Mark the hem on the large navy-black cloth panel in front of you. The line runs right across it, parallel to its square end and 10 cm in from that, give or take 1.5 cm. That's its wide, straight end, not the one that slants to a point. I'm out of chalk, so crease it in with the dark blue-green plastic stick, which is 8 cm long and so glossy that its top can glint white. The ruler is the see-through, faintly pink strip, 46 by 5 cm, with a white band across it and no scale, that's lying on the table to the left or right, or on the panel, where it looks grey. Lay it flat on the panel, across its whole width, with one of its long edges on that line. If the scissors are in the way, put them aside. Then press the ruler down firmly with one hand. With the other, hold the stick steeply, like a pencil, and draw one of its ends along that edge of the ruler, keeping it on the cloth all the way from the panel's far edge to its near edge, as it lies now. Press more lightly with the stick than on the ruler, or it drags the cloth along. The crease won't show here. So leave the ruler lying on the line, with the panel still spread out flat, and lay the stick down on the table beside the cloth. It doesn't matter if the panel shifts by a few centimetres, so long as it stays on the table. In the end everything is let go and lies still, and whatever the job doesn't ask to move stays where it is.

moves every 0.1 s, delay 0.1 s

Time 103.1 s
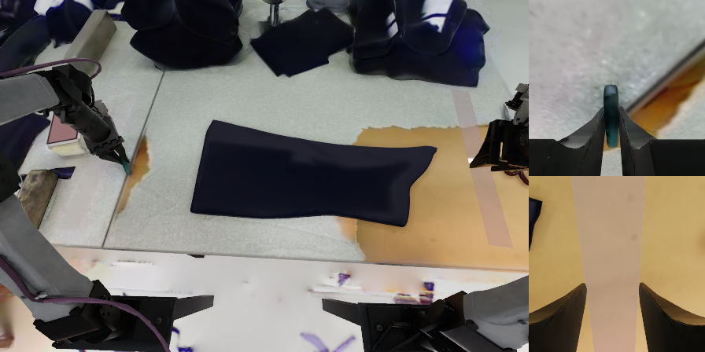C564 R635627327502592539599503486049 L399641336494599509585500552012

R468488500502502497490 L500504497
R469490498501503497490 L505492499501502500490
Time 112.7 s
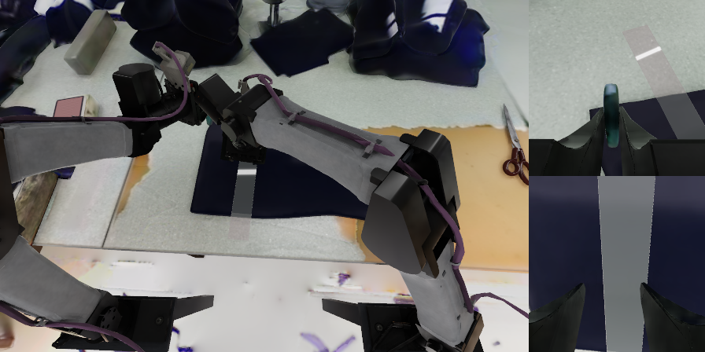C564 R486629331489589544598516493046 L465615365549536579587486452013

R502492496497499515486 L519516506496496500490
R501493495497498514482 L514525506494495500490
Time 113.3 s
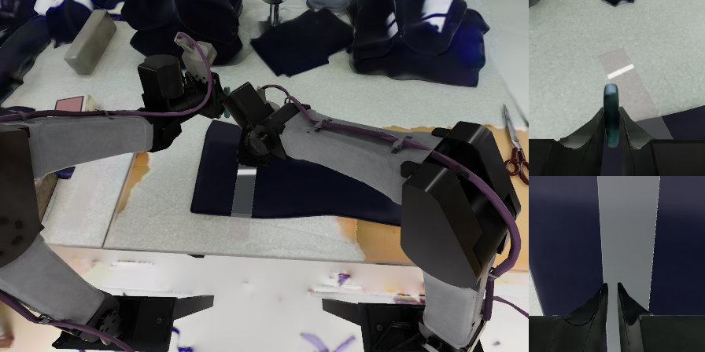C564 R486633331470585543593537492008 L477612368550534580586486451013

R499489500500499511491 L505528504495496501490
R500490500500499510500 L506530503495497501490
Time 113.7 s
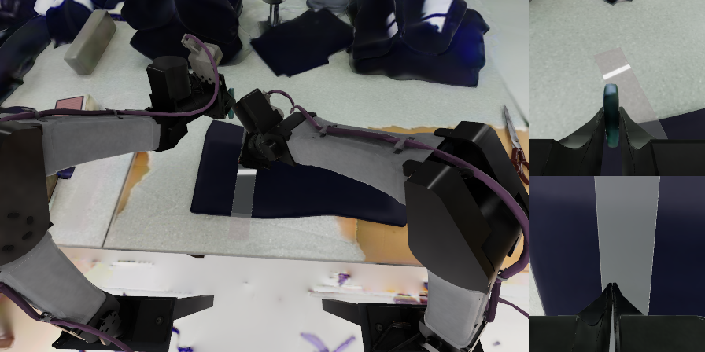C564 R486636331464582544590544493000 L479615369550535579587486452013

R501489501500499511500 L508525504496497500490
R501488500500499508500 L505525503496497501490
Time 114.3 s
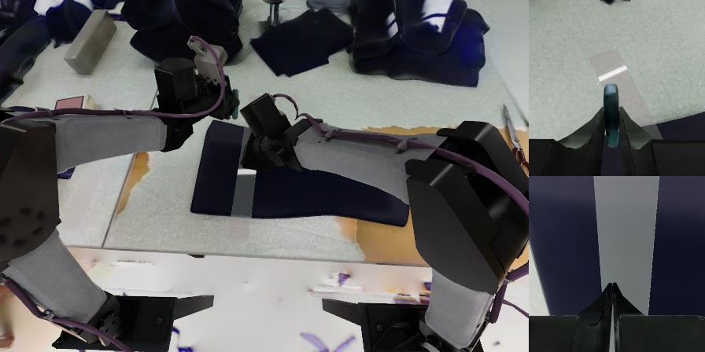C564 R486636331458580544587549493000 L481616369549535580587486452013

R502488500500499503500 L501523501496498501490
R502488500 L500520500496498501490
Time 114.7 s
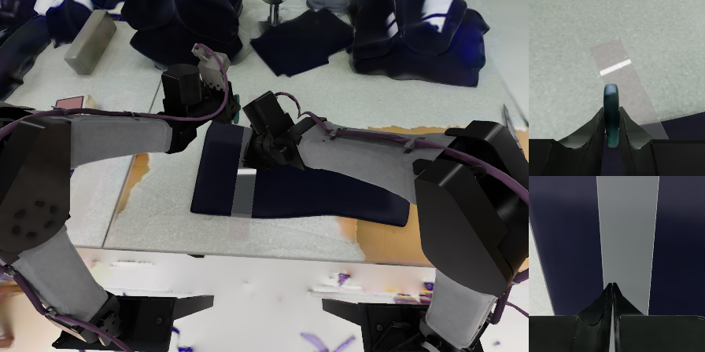C564 R486633331456578544585552493000 L481621370547538579588485455013

L500500500
hold
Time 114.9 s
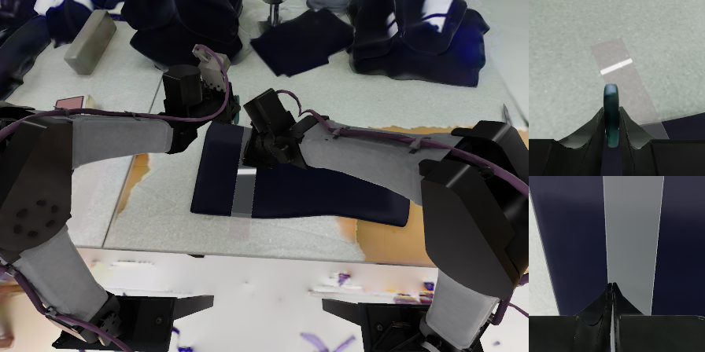C564 R486632331456578544585552493000 L481621370547538580588485455013

hold
hold
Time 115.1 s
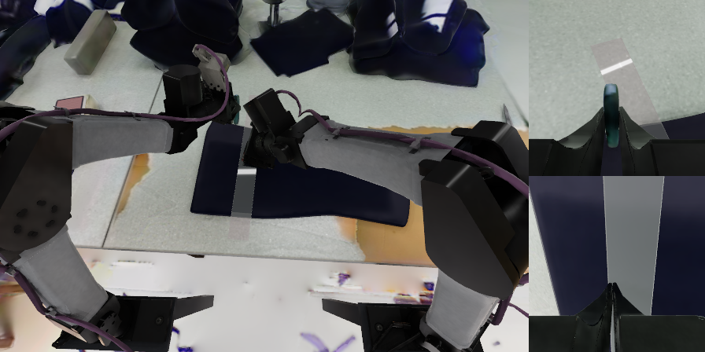C564 R486633331456578544585552493000 L481621370547538580588485455013

hold
R506511497
R511521494501500499500
R514529492499500497500
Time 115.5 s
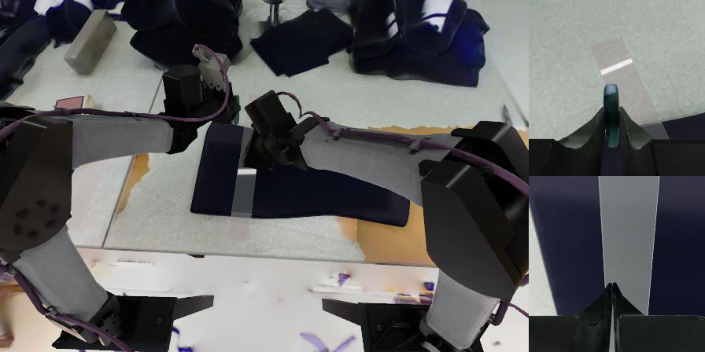C564 R487636330456578544585552493000 L481621370547538580588485455013

R513528492497500495500
R513533490495500492500
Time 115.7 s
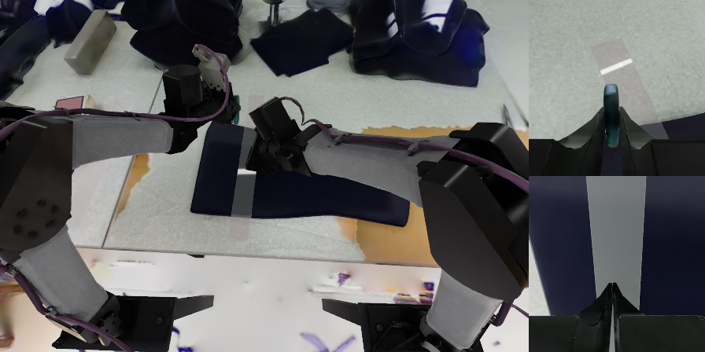C564 R488636329455577544584553493000 L481621370547538580588485455013

R513533490495500492500
R515537489495500491500
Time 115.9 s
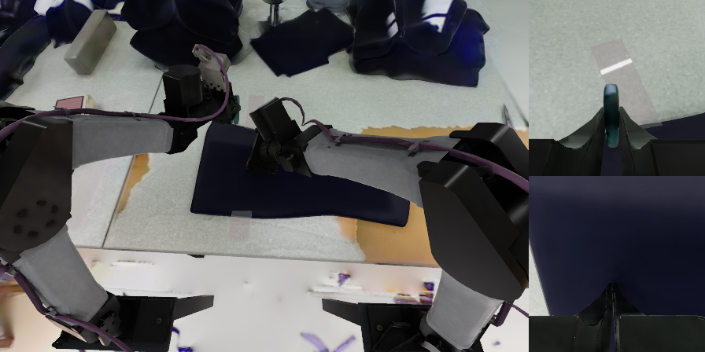C564 R488636329455578544584553493000 L481621370547538580588485455013

R516541487494500490500
R517544486493500490500
R518546486493500489500
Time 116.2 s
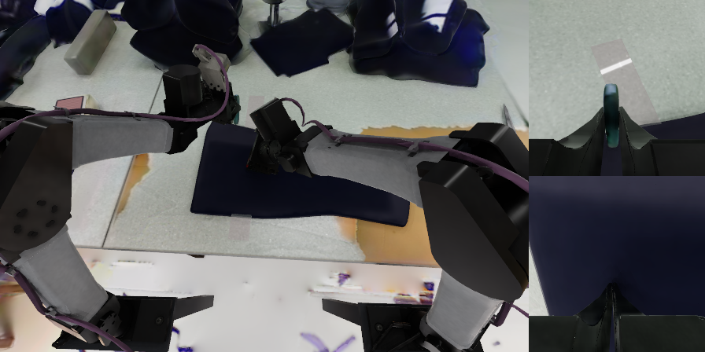C564 R488636329455577544584553493000 L481621370547538580588485455013

R519549484492500488500
R520552483491500488500
R522554483491500487500
R521554482491500487500
R521554483491500487500
R521554483491500487500
R521554483491500487500
R521554483491500487500
R521554483491500487500
R521554483491500487500
R521554483491500487500
R521555483491500487500
R521555483491500487500
R521555483491500487500
R521555483491500487500
R522555483491500487500
R522555483491500487500 L507506501500501500490
R522556482491500487500 L514511503
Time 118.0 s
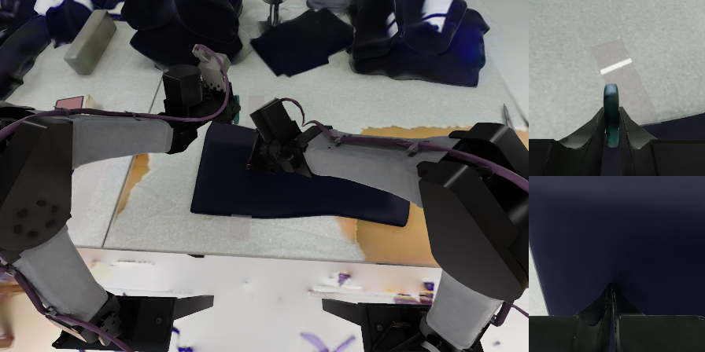C564 R488636329455577544584553493000 L481621370547538580588485455013

R522556482491500487500 L513517502
R522556482491500487500 L509517501
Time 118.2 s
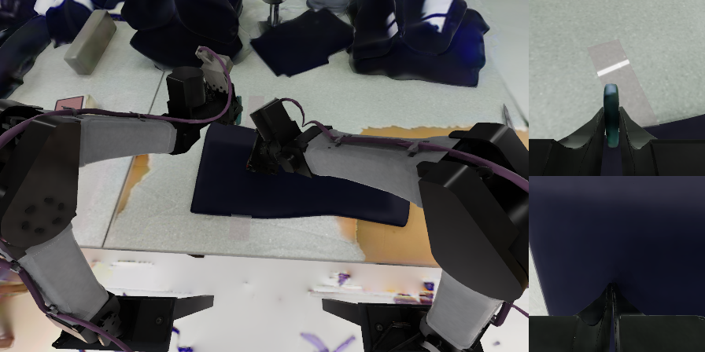C564 R488636329455577544584553493000 L484624370548538579587485454013

R522556482491500487500 L500523497496500501490
R522556482491500487500 L495531492492499503490
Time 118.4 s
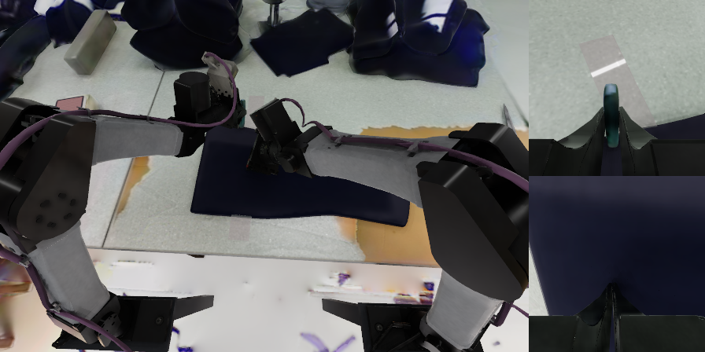C564 R488637329455577544584553493000 L484626370549538579587486453013

R522555482491500487500 L495529492493499503490
R522555482491500487500 L495527492493499503490
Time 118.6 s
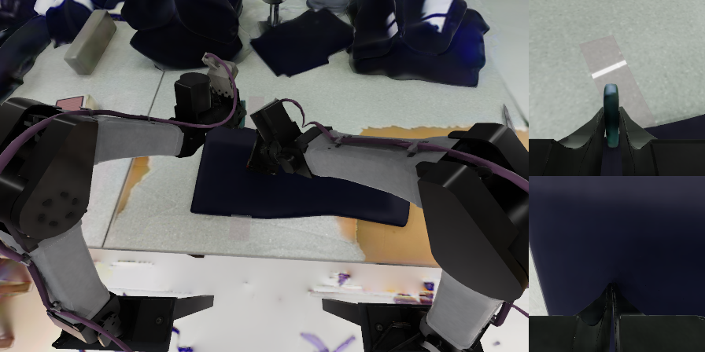C564 R488637329455577544584553493000 L484626370549538579587485453013

R521554483491500487500 L494528480492500503490
R521554483491500487500 L494529468492500503490
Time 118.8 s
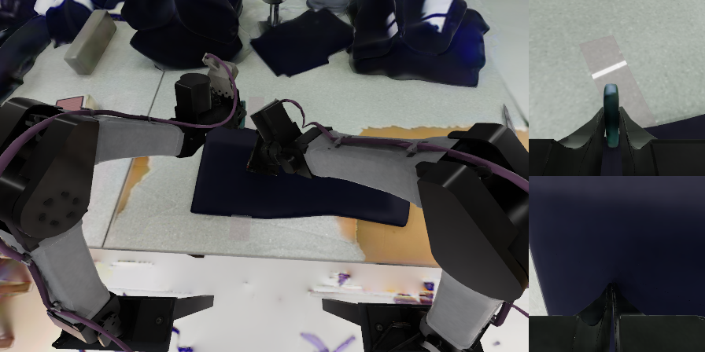C564 R488637329455577544584553493000 L484627370548538579587485453013

R521554483491500487500 L493529457492500503490
R521554483491500487500 L493529450491500504490
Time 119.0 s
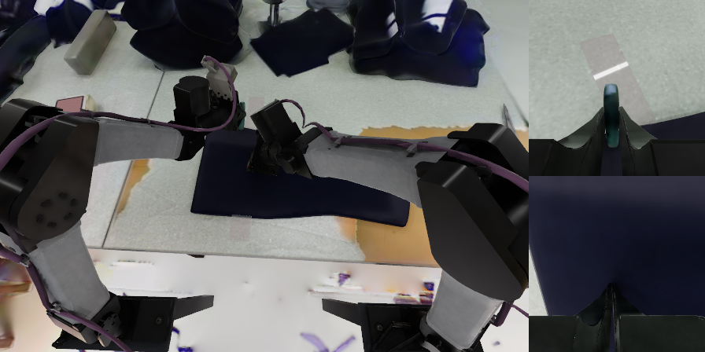C564 R488637329455577544584553493000 L484627366548537579587486453013

R521554483491500487500 L493528449491500504490
R521554483491500487500 L492528450490500503490
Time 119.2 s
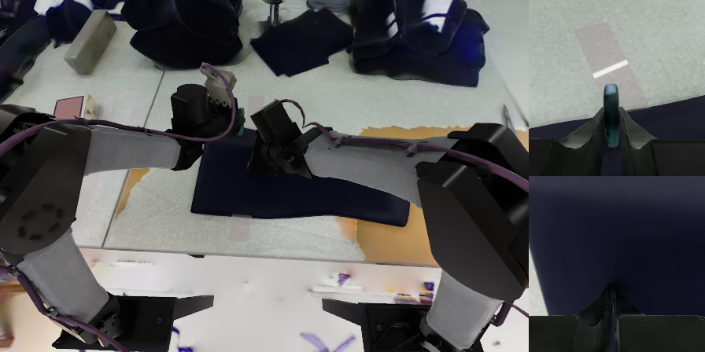C564 R488637329455577544584553493000 L483627361548537580587487453013

R521554483491500487500 L491528450490500503490
R521555483491500487500 L491527450491500503490
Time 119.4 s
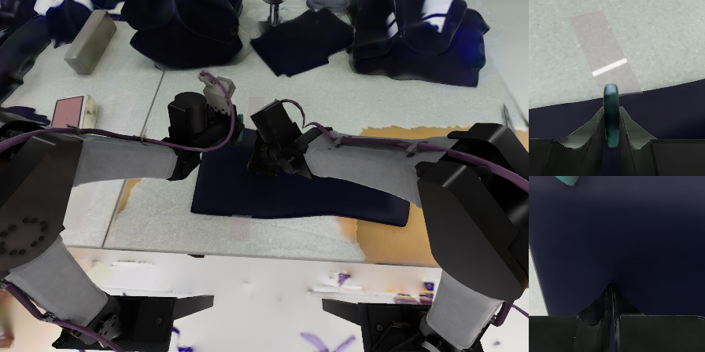C564 R488637329455577544584553493000 L483627355548537579587486453013

R521555483491500487500 L492526450491500503490
R522555483491500487500 L492527449491500504490
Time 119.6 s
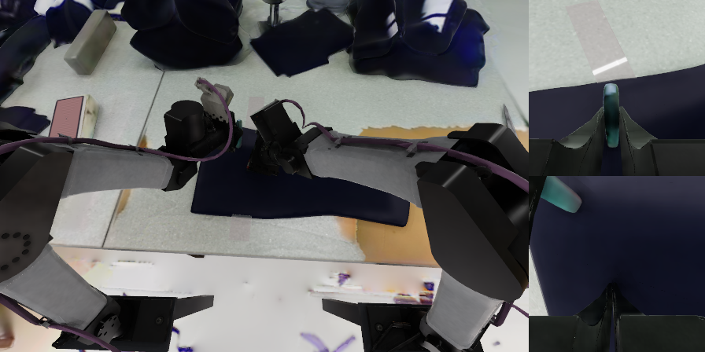C564 R488637329455577544584553493000 L483627350548537579587486453013

R522555483491500487500 L491526450491500504490
R522556483491500487500 L490526450491500504490
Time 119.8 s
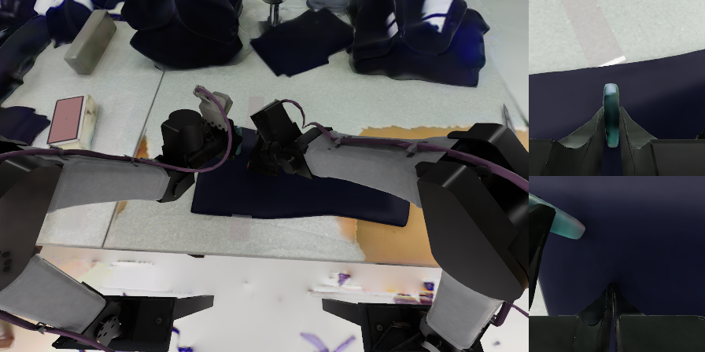C564 R488637329455578544584553493000 L482627344548537579587487453013

R522556483491500487500 L490526451491500504490
R522556482491500487500 L489526451492499504490
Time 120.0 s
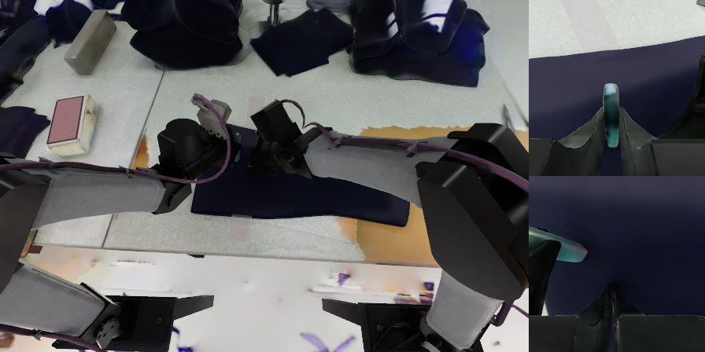C564 R488637329455578544584553493000 L482627339548537579587487453013

R522556482491500487500 L489525451492499504490
R523556482491500487500 L489525450491499504490
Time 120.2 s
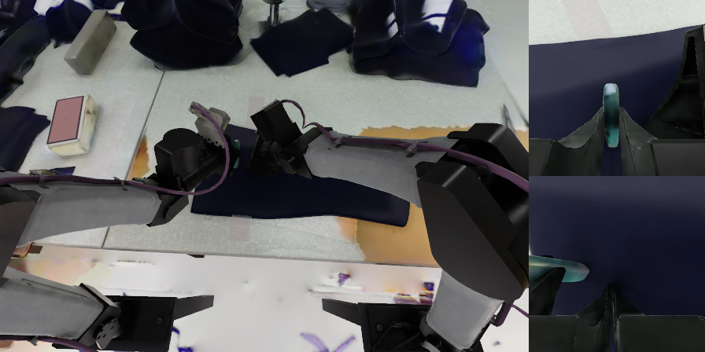C564 R488637329455577544584553493000 L482627333548537580587487453013

R522556482491500487500 L488525451491500504490
R522556482491500487500 L488525452492500504490
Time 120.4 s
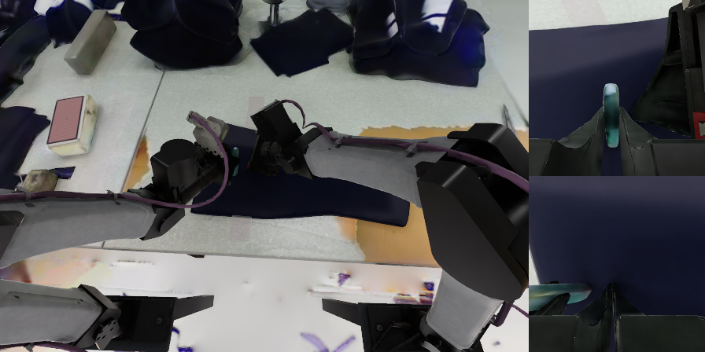C564 R488637329454577544584553493000 L481627328548537579587487453013

R522556482491500487500 L488524452492500504490
R522556482491500487500 L487524452492499504490
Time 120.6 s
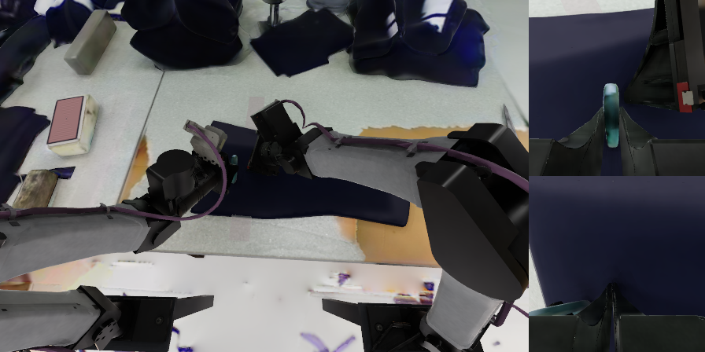C564 R488637329454577544584553493000 L481627322548537579587487453013

R522556482491500487500 L487524453493499504490
R522556482491500486500 L486524454493499504490
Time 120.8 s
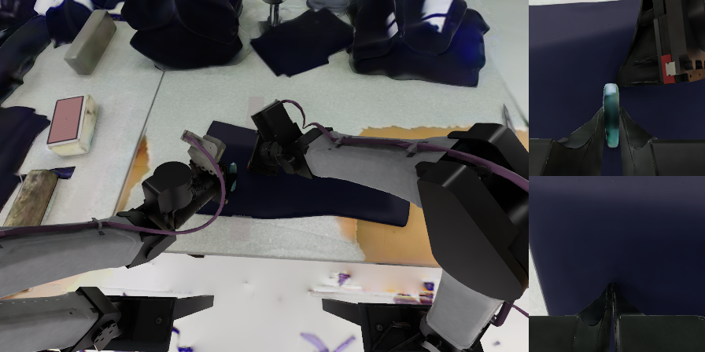C564 R488637329454577544584554493000 L481627317548537579587487453013

R522555482491500486500 L485524454493499504490
R522555483491500487500 L484523454493499505490
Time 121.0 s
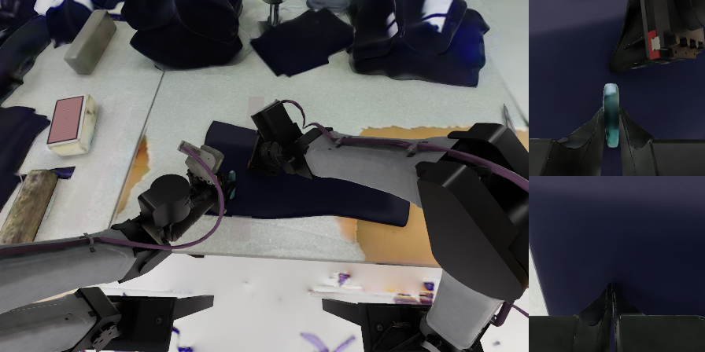C564 R488637329454577544584554493000 L480627313549537579587487453013

R521554483491500487500 L483523455493499505490
R521554483491500487500 L482522457494499505490
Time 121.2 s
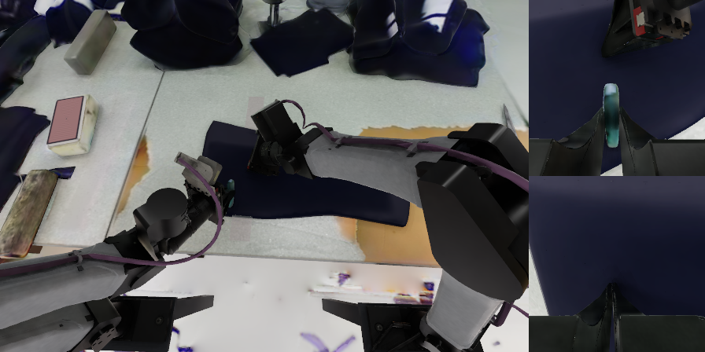C564 R488637329454577544584554493000 L480627307549537579587487452013

R521554483492500487500 L484507474496498502490
R521554483492500487500 L487492490499497499490
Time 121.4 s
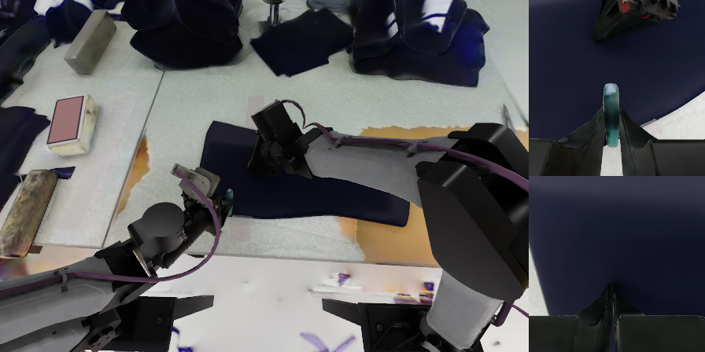C564 R488637329454577544584554493000 L479628300550539578586487451013

R521554483491500486500 L486474499501497498490
R522554483491500486500 L485458502502497497490
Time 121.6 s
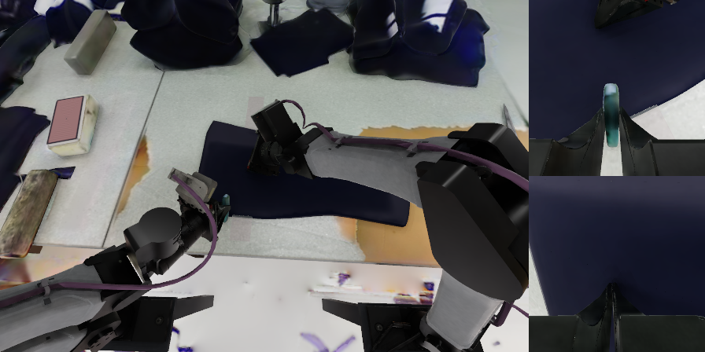C564 R488637329454577544584554493000 L476627298549542577587488452013

R521553484492500487500 L491461505503498496490
R521553484492500487500 L500468508505499494490
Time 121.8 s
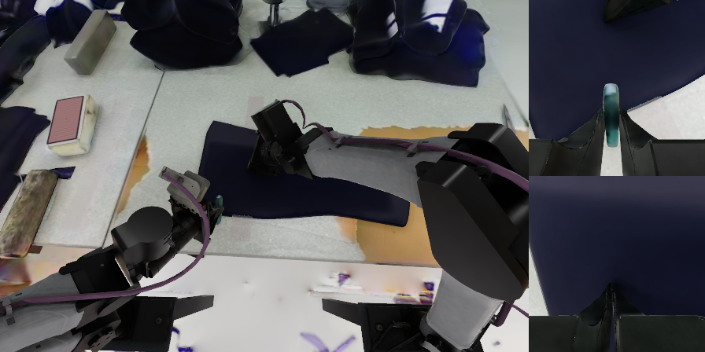C564 R488637329454577544584554493000 L474620299547540579588487454013

R521553484492500487500 L500487504502500497490
R521553483491500487500 L498497501
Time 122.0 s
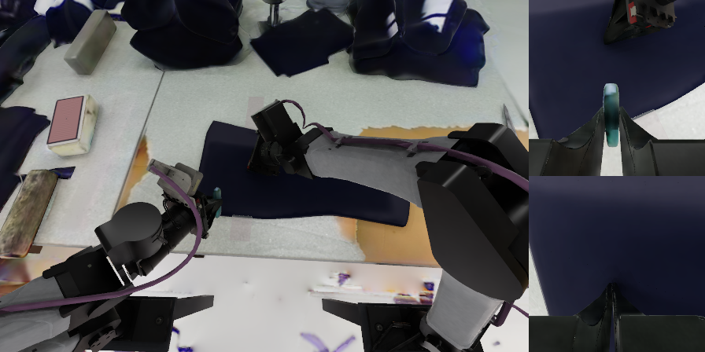C564 R488637329454577544584554493000 L475618299548538579588486454013

R521553483491500487500 L498496501
R520553484492500487500 L498496501
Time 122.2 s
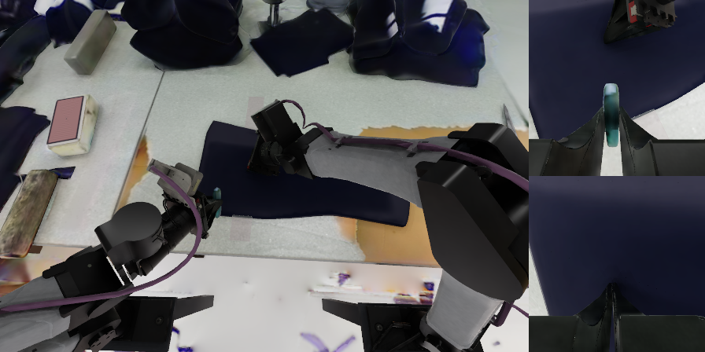C564 R488637329454577544584554493000 L474618299548538579588486454013

R520553484492500487500 L499496501
R520553484492500487500 L500496501
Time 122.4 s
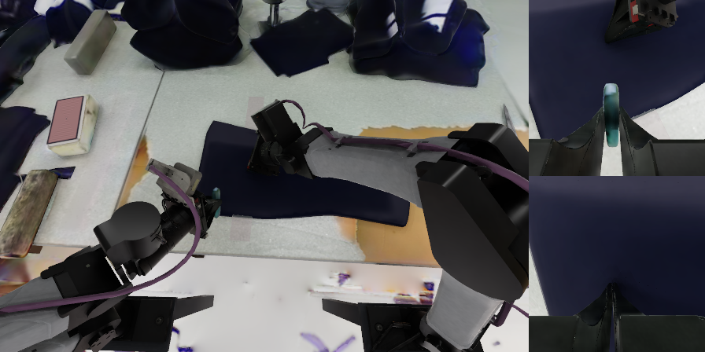C564 R488637329454577544584554493000 L474618299548538579588486454013

R521553484491500487500 L500498501
R521553484491500487500 L500498501
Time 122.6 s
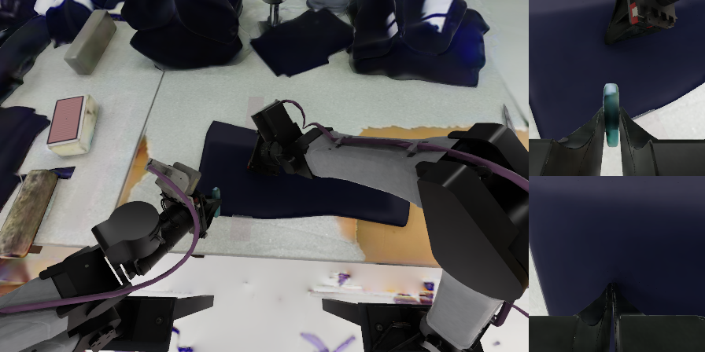C564 R488637329454577544584554493000 L474618299548538579587486454013

R520552484492500487500 L501498501
R520552484492500487500
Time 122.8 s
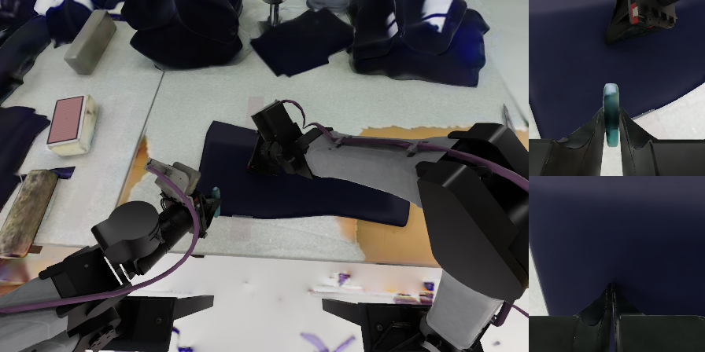C564 R488637329454577544584554493000 L474618299548538579587486454013

R520552484492500487500
R520552484492500487500
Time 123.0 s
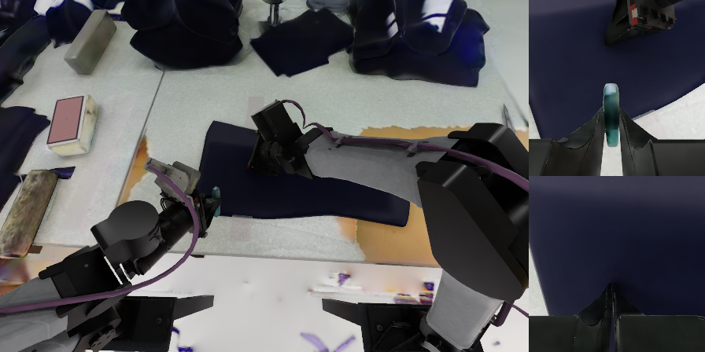C564 R488637329454577544584554493000 L474617300548538579587486454013

R520552484492500487500
R520552484492500487500
R516542488494500489500 L491505503493500505490
R511533491496500492500 L482509505486500510490
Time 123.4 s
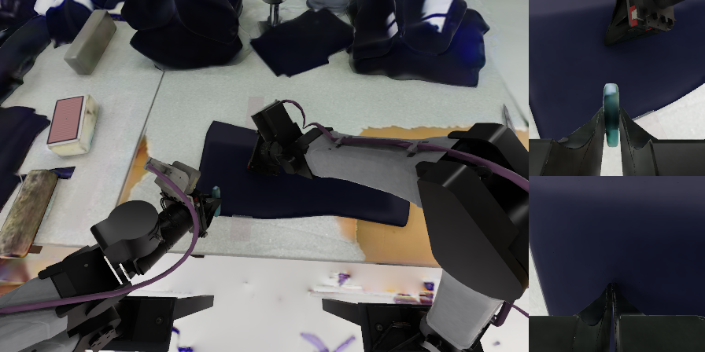C564 R488637329454577544584554493000 L474618300547539579588486454013

R507524494499500495500 L479508508483500511490
R504516497500500497500 L482506508483502509490
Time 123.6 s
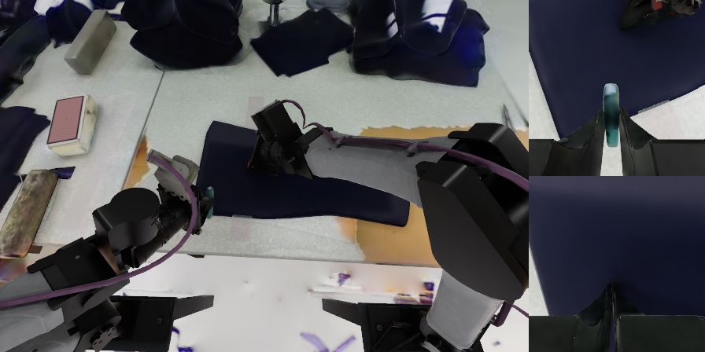C564 R488637329454577544584554494000 L468620301540553574590488459013

R500506500500500497500 L483509507481503510490
R496497504499500496500 L482512506480503510490
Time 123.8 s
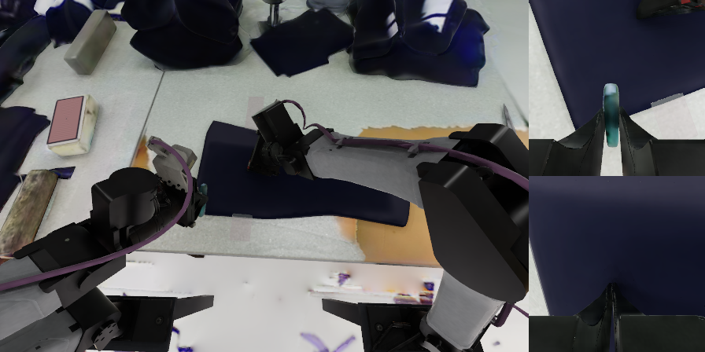C564 R488637329454577544584554494000 L463622302536564568592490462013

R494486506500500497500 L482511507480504510490
R492475510 L481511507481504511490
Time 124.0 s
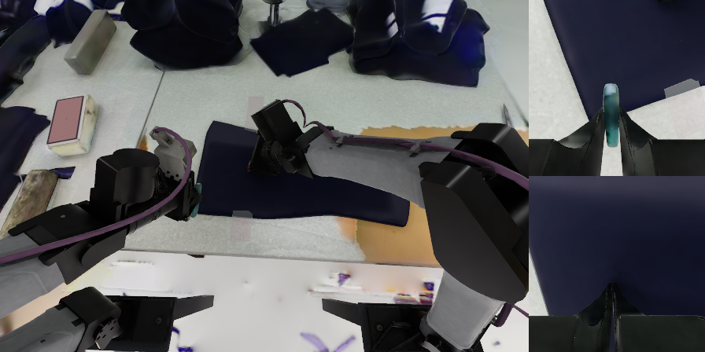C564 R489637328456579542585552492000 L461623303532572561592490463013

R491466512504500500514 L481512507481504511490
R492458512505501500505 L480512507481503511490
